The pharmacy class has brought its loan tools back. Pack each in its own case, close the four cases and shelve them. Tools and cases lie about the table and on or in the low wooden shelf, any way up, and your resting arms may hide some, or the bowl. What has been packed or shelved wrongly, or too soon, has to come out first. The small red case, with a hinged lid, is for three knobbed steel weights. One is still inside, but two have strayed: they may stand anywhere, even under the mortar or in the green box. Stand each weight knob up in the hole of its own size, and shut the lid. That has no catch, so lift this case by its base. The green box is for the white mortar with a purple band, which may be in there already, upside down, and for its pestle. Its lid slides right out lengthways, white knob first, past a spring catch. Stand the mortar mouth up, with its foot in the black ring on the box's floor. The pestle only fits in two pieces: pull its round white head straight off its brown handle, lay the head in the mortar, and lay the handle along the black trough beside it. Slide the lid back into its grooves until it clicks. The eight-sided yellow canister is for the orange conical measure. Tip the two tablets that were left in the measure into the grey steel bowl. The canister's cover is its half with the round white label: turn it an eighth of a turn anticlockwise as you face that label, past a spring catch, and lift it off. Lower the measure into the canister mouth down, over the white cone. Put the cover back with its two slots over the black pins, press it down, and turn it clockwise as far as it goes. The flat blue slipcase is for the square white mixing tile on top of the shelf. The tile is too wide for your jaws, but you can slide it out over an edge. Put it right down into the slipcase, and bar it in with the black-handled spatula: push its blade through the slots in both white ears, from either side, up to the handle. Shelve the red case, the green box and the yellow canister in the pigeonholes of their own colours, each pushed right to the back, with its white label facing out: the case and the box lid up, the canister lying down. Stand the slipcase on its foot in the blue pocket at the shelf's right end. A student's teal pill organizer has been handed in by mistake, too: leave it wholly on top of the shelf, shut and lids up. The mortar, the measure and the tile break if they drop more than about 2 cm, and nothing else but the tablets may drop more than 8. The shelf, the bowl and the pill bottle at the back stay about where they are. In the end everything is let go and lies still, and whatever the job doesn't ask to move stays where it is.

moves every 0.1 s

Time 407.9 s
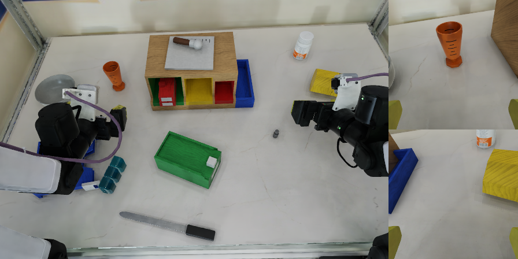C557 R570639360479546586597519513093 L433635359506536593599509491093

R489498500497502502500 L495498489493498500500
R478496501493503504500 L491496479486495499500
R466496499490503504500 L492491467482496499500
R461490501490504503500 L493491460479496500500
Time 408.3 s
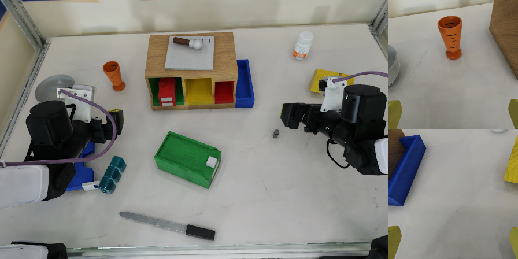C557 R561642358477553582597522513093 L433631352505544590599508490093

R467488501491505502500 L494499462477497500500
R468490501491506501467 L492502461476496500500
R469491500490506500467 L491500460476496500500
R465489500491506500483 L490494459477495500500
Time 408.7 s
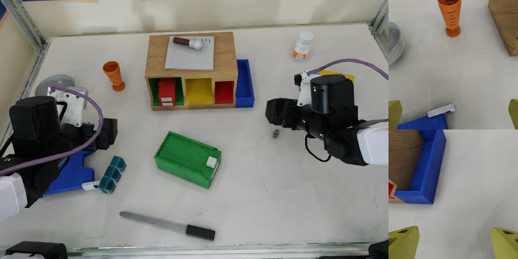C557 R548639358476560576596524511061 L431629342504560580599507490093

R463490500491506499500 L489488459479495500500
R463493500490506498500 L489487458479494499500
R464498499489506497500 L489488456479494499500
R479501499491506497500 L492493466483495499500
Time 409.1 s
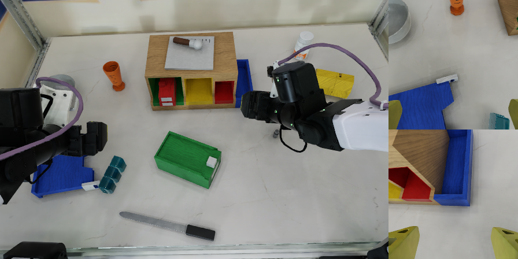C557 R533636358476566572596525509061 L429623332501573569600505493093

R479501498492506496500 L492491466484496500500
R476500498492505495500 L491489465484496500500
R464496499493504494500 L490481462484495499500
R459494498494503494500 L492479465486496499500
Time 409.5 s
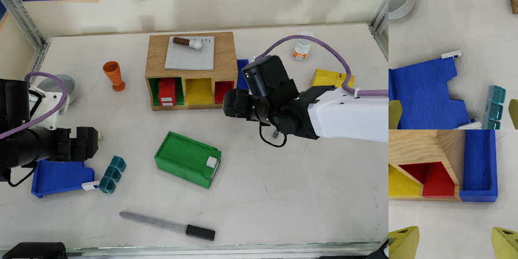C557 R522635358479571567597523507061 L427620324499582557600504496093

R462495497494504493500 L494483466486497499500
R465497497493505492500 L495487467487497499500
R466498497494505491500 L496489472489498499500
R467498497494504490500 L497490477491498499500
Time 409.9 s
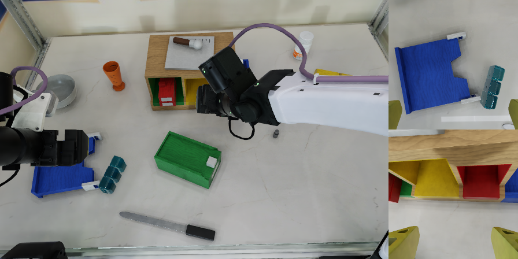C557 R508633358481574564598520506061 L425616318497587549600504499093

R468498495495504489500 L498490480492499499500
R468498495496504489500 L499490483494499499500
R468498495497503489500 L498491485494500499500
R471499495497503488500 L499492487495500499500
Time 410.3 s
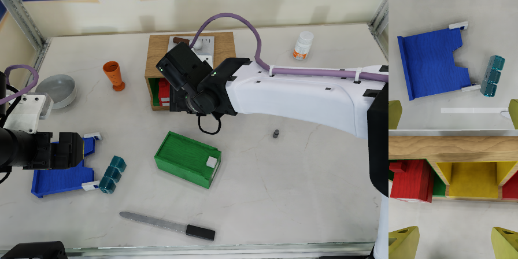C557 R491630358485577562599514506061 L424614314497590543600503501093

R472500495498503488500 L499493490496500500500
R475500495499503488500 L501494493
R480501495499502489500 L501494494
R486504497500502489500 L501494495
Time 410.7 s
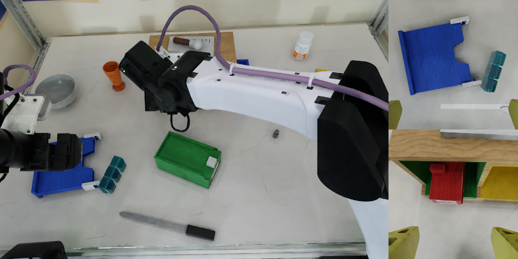C557 R479629358488578561599509507061 L424614313496591541600503501093

R491505499500502490500 L501493496
R494507501500502491500 L501493497
R498506500500502492500 L501495497
R501508501501502493500 L500498497
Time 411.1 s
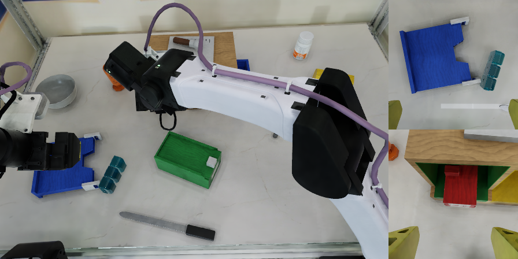C557 R475629359491579561600506507061 L424613312496591541600503501093

R503509502501502494500 L500500498
R502510504501502495500
R502508504501502496500
R502507505501502496500
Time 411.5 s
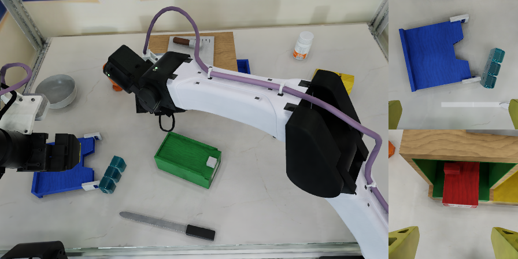C557 R475632359492579561600504507061 L424613312497591540600504501093

R503507506501502496500
R503508507501502496500
R504507506501502496500
R504505505501501496500
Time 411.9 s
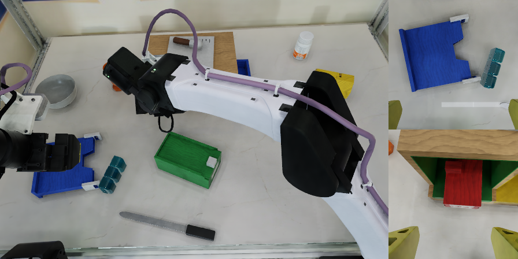C557 R474633360493579560600504507061 L424613312497591540600504500093

R504503504502501497500
R504502504502501497500
R504502504502501497500
R504502504502501497500
R503502504502501497500
R502502503
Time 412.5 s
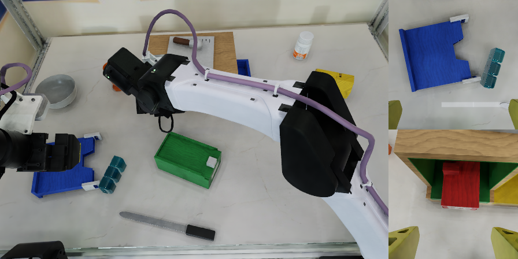C557 R474633360494579561600503506061 L424613312497591540600504500093

R502502502
hold
R500498501
R499497501
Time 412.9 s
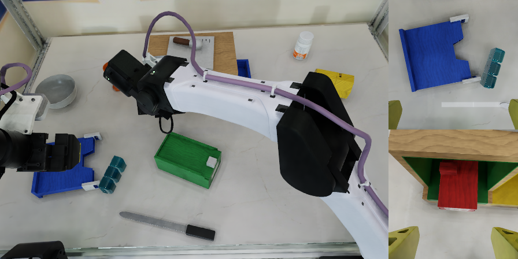C557 R475634361496578562600501506061 L424613312497591540600504500093

R499498500
hold
R502502499
R502502499
R501502499
R502502499
R502502499
R501502499
R501502499
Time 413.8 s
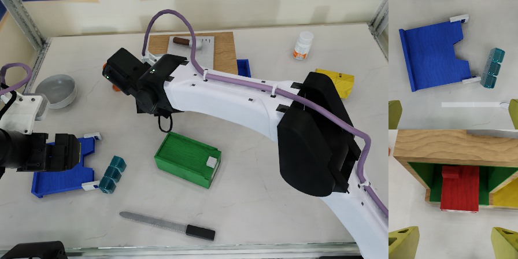C557 R475633361495578562600501506061 L424613312497591540600504500093

R501502499
R501502499
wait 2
R506511505498504498500
R511519510497506497500
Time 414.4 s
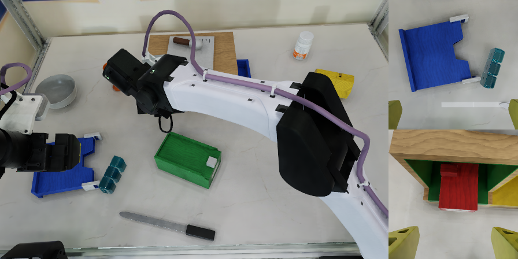C557 R475634361496578562600500506061 L424613312497591540600504500093

R512519512497507497500
R509516514498506499500
R503509514500505501500
R497505513502504503500
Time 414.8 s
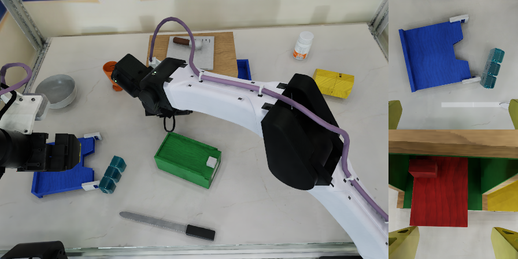C557 R478642364503581559600495502061 L424613312497591540600503500093

R496501509502503503500
R495501509502503503500
R494499511503502504500
R494499512503502505500
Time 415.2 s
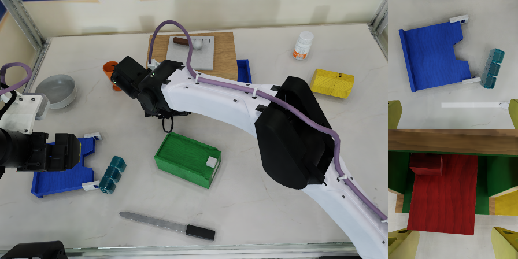C557 R477644366503581559600495502061 L424613312497591541600503500093

R495499511503502504500
R493500512503502505500
R491500513504502505500
R490499513504501506500
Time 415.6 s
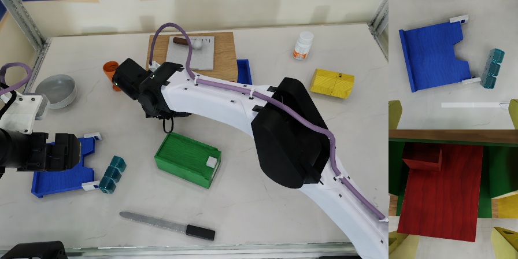C557 R477647366504581558600494501061 L424613312497591541600503500093

R490496512504501506500
R491493512504501506500
R492492511504501506500
R493492510504501506500
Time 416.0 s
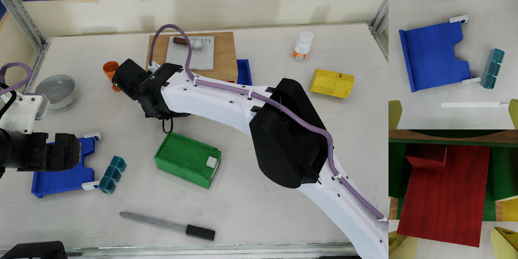C557 R477647367503581559600495501061 L424613312497591541600503500093

R493492510504501506500
R493493509504501506500
R494494507503501505500
R496495505502501503500
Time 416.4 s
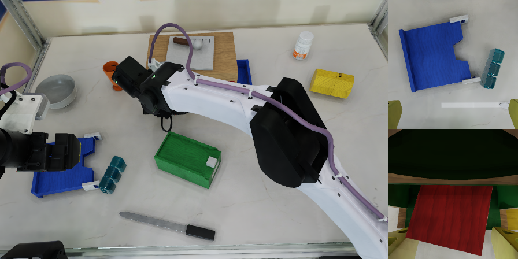C557 R476646369501580561600498501061 L424613312497591541600503500093

R498497502
R499497501
R499497501
R499497501
R499498501
